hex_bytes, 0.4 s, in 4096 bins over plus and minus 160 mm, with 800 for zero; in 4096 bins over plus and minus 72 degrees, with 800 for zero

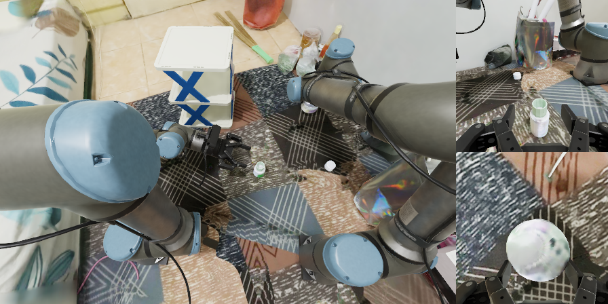R 356 704 620, 8 98 17, 94 -1 -35, 81. L 46 669 333, 93 28 -23, -24 3 -97, 72. Camera 790, -4 88 47, 100 4 0

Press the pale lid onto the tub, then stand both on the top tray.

88765840785984B7BF89367483D84F7DE7EB7DB2CF
